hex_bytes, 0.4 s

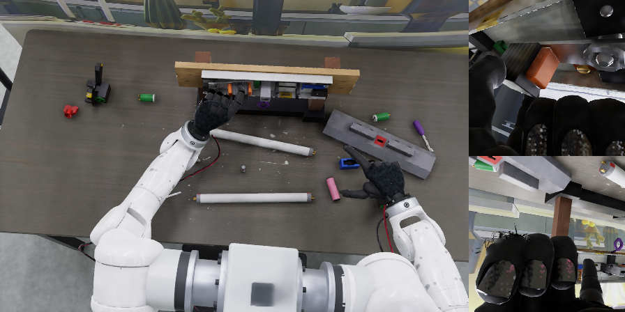R 343 1108 360, -65 70 30, -4 35 -93, 91, tips -53 -97 202, -43 -216 199, 2 -128 109, 15 -127 98, 24 -125 89. L 26 1018 547, 82 17 55, 6 -97 22, 28, tips -14 139 192, -8 173 187, -18 123 105, -6 123 93, 0 126 80. Camera 1253, 1 94 34, 100 -1 0

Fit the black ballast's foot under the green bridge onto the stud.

8008008008008008000008008008008008008008008008008008008008008008008157F07E5800800800FFF800800800800800800800800800800800800800800800
